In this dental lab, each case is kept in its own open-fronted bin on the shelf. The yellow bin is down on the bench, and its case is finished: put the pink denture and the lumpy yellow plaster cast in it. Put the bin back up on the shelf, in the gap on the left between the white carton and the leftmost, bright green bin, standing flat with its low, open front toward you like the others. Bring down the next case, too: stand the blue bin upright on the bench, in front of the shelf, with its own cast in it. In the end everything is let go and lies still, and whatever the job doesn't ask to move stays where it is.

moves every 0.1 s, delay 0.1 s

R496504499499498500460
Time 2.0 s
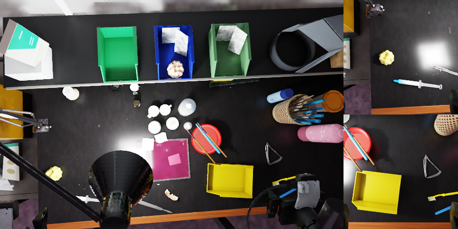C584 R590684217495587549600501509098 L415682202499588548600498507098

R491507497499497500460
R479516493498493500465
R471521490498490499483
R460526485498486499492
R455530483497484498500
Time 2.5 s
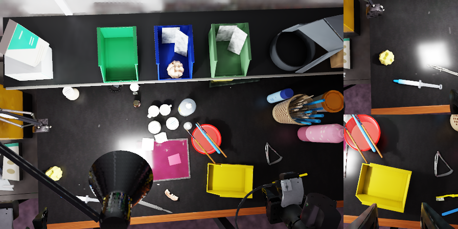C584 R580692215489590543598502521043 L415682202499588548600498507098

R451535481496484498500
R451537482496484498500
R452538481496485497500
R453537481496485497500
R453537482496485497500
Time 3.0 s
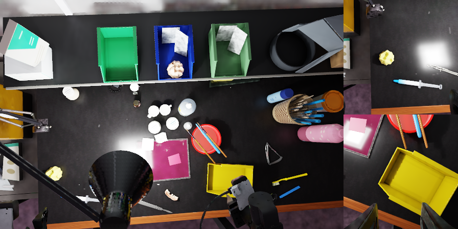C584 R559708208481593532589502546043 L415682202499588548600498507098

R453538483496485497500
R452542483495485495500
R453543483495484495500
R453542483496484495500
R455541483496484495500
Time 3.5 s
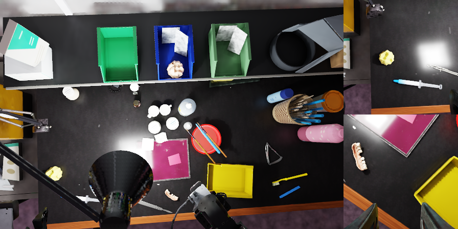C584 R534726200479596520571501570043 L415682202499588548600498507098

R459537484496486494500
R464534487497487495500
R470526490498490496500
R474520493499491497500
R480512496500494499500
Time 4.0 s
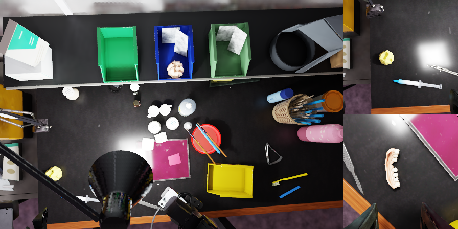C584 R521740193483598510558502582043 L415682202499588548600498507098

R482505500501495500500
R486497504502497502500
R488494505503498502500
R489492506503498503500
R489492506503498503500
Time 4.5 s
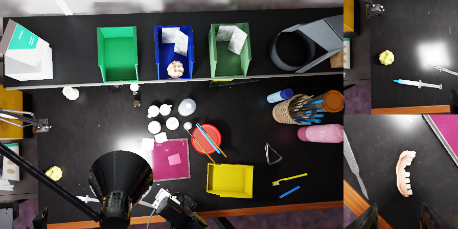C584 R518745191486599507555502584043 L415682202499588548600498507098

R490492507503499503500
R490492507503499503500
R492493505503499502500
R496497503
R498499501
hold
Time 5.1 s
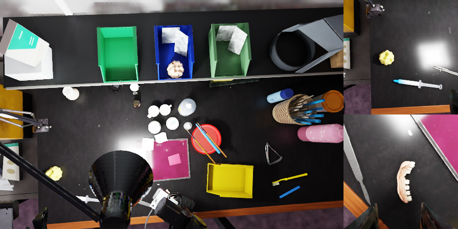C584 R516743193483598510554501584043 L415682202499588548600498507098

hold
hold
R500505501
R499510502
R500521503499501500500
R503531502
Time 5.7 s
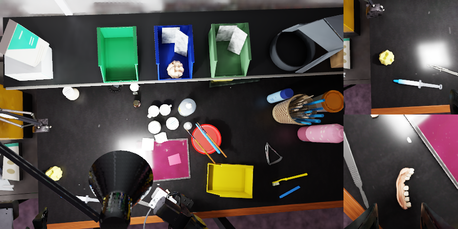C584 R513744195480597513553500585043 L415682202499588548600498507098

R507536499497502497500
R511537495496501495500
R511529495496501495500
R512523494496501496500
R512516494497501497500
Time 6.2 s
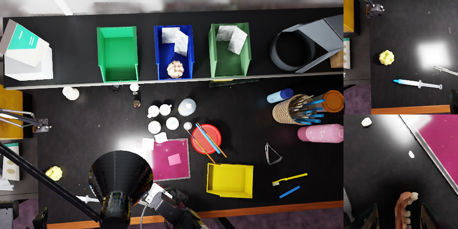C584 R511753196480597513553500585043 L415682202499588548600498507098

R513513494497501497500
R513511494497501497500
R512511494497501497500
R512511494497501497500
R512511494497501497500
R510508495497501497500
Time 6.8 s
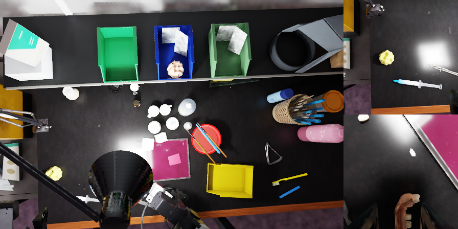C584 R512755196481597512553500585042 L415682202499588548600498507098

R506504498
R504502499
R503502498
R502501498
R502501499
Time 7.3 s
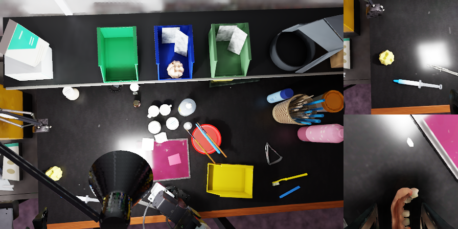C584 R514756195483598511554500584042 L415682202499588548600498507098

hold
hold
hold
R500500500500500500460
R500500500500500500460
R500500500500500500482
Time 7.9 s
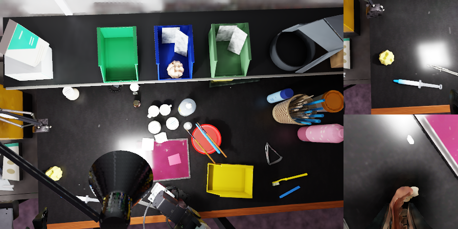C584 R514756195483598510554500584015 L415682202499588548600498507098

R500500500500500500489
R500500500500500500489
R500500500500500500489
R501494501
R503488501
R505471504
R507455506502501502490
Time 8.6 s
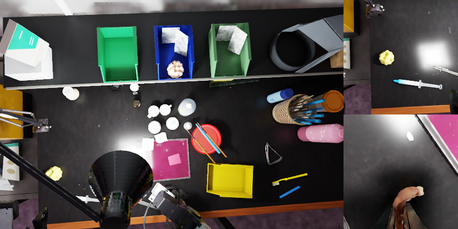C584 R518756193488599507555501584011 L415682202499588548600498507098

R509441516504505506490
R510431525507509509490
R524438530507516508490
R533448530507520507490
R542460530506524505490
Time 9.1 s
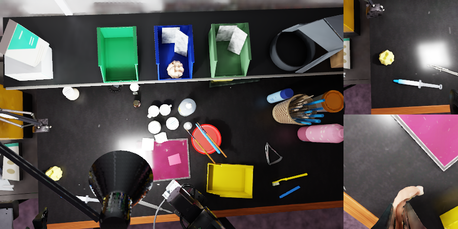C584 R529741198490599507565501576011 L415682202499588548600498507098

R545465529506525504490
R548471527506527504490
R550475525506527503490
R553482520505528502490
R555489515504528501490
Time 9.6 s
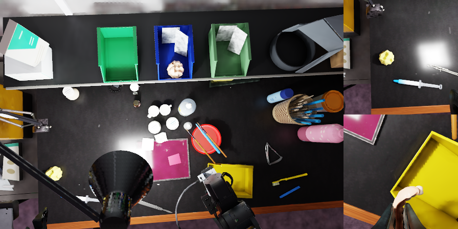C584 R552733207493599511588501547011 L415682202499588548600498507098

R552498510503526501490
R549505507502524500490
R538516507503519500490
R528524509504516500490
R515531507503511500490
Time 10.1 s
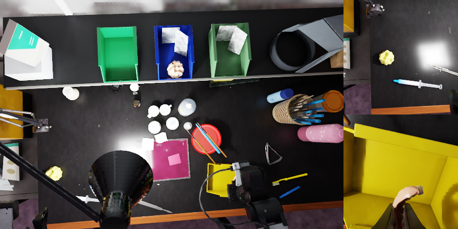C584 R572737211497599512599501514011 L415682202499588548600498507098

R507535505502507500490
R503533503501505499490
R502528502500504499490
R502518504501504499490
R501512504501503499490
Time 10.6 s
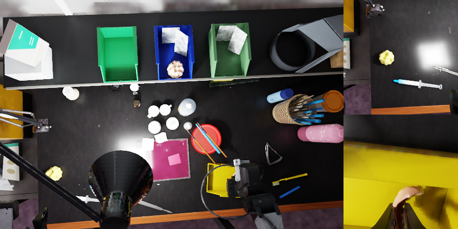C584 R575751212498599513600501507011 L415682202499588548600498507098

R501505503502502500490
R501501504
R501498504
R500497505
R500497505
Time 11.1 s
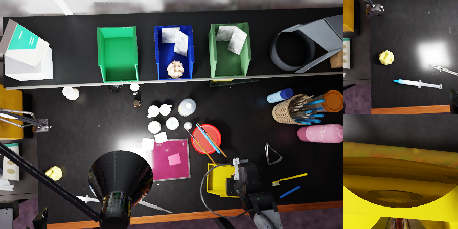C584 R575754212498599513600501506011 L415682202499588548600498507098

R500497505
R500497504
R500498503
R500498502
R500498501
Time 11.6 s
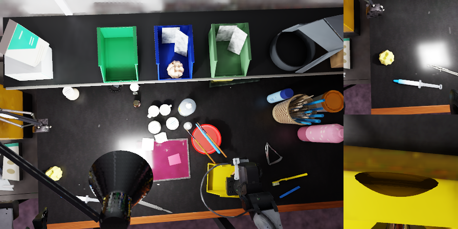C584 R575754213498599514600501505011 L415682202499588548600498507098

R500498501
R500498501
R500498501
R500498501
hold
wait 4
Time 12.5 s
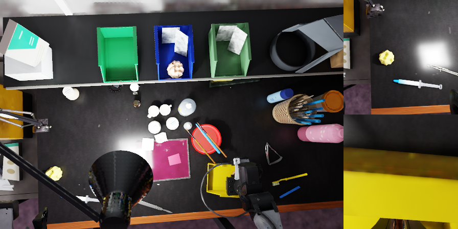C584 R575754213498599515600501505011 L415682202499588548600498507098

hold
R500500500500500500519
R500500500500500500519
R500500500500500500515
hold
hold
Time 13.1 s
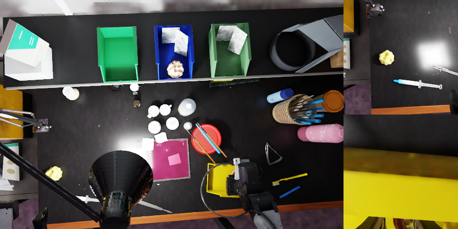C584 R575754213498599515600501505029 L415682202499588548600498507098

hold
R500494499
R500489499
R500475497
R500462498
R500443503504500500500
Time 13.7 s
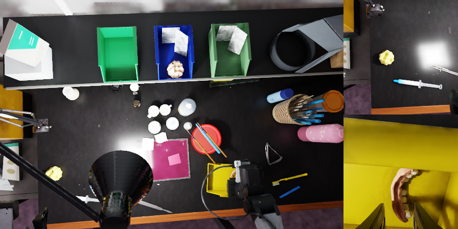C584 R576750210499599511600501505029 L415682202499588548600498507098

R501432505507500500500
R507429509511499501500
R513430511514498501500
R519433513517496501500
R521435513518494501500
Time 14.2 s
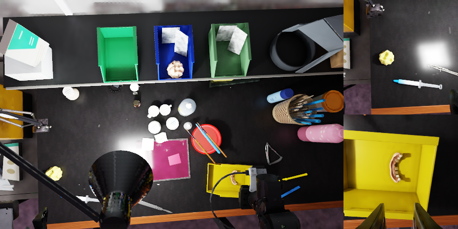C584 R580724210499598521600500503029 L415682202499588548600498507098

R521439513517492501500
R518443512516491502500
R513452510514490502500
R509459508512491503500
R503470506509491503500
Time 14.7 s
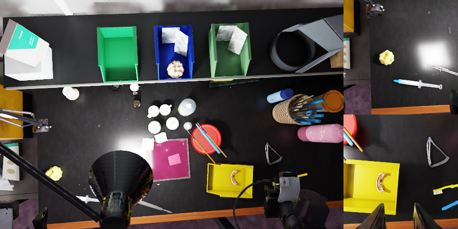C584 R591700214499590544600499505029 L415682202499588548600498507098

R500477505507492502500
R496486503504493502500
R496490503503495502500
R495492502502496502500
R496492502501497502500
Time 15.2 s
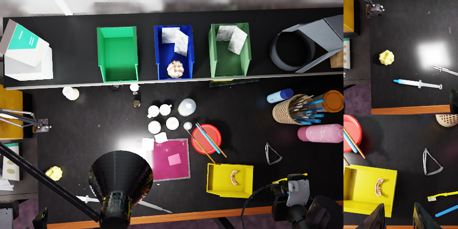C584 R592696215496588548600499510029 L415682202499588548600498507098

R496492502501497502500
R496493503502497502500
R497496503
R498499502
hold
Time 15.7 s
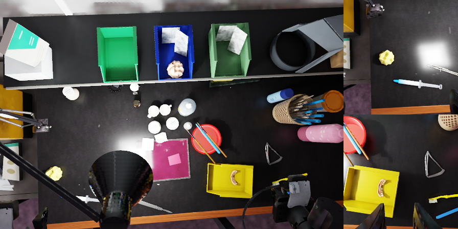C584 R591694215494587549599500512029 L415682202499588548600498507098

hold
hold
hold
hold
hold
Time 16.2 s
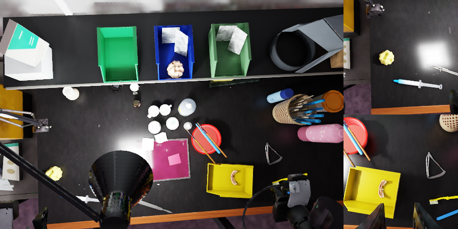C584 R591694216493587549599501513029 L415682202499588548600498507098

hold
L499505499501500500479
L498511499502500500479
L496523497504500501490
L495530493506500501500
L494543489508501501500
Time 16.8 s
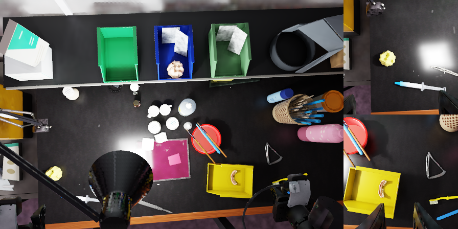C584 R591694216493587549599501513029 L414689203498587549600498508078

L493552489510502500500
L494560491510503500500
L494563494510504500500
L495562498510504500500
L495560501510504500500
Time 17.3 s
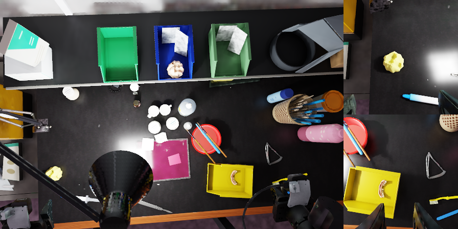C584 R591694216493587549599501513029 L408714201495579561600499509078

L496551505510504499500
L497545506508504499500
L498535507507504499500
L500532505505503498500
L500523503504503498500
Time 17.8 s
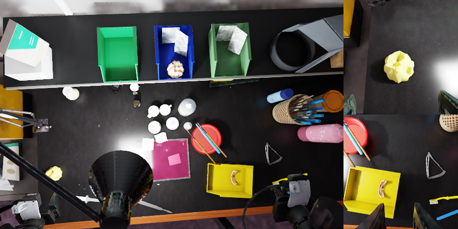C584 R591694216493587549599501513029 L405735203494570571600500508078

L501516502502502498500
L502508502502502498500
L502503501
hold
hold
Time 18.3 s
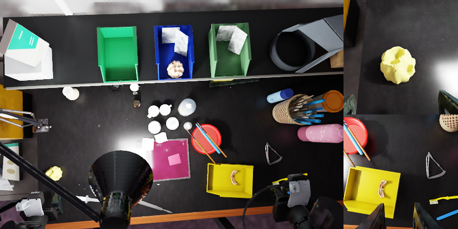C584 R591694216493587549599501513029 L405740204496569573600498506078

hold
hold
hold
hold
hold
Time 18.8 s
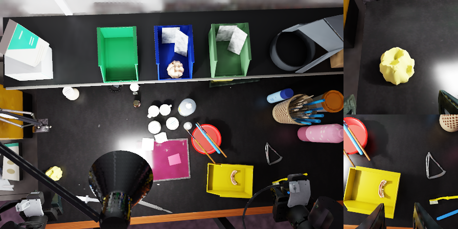C584 R591694216493587549599501513029 L405740204497568573600498506078

hold
L500503503
L499505505
L500512511
L500517515
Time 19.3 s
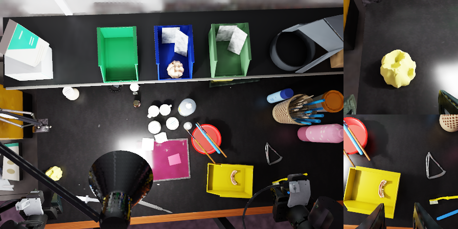C584 R591694216493587549599501513029 L404741206497567574600499505078

L501523519
L500526521497498499500
L499524519497497499500
L498521516497497499500
L497512513498497500500
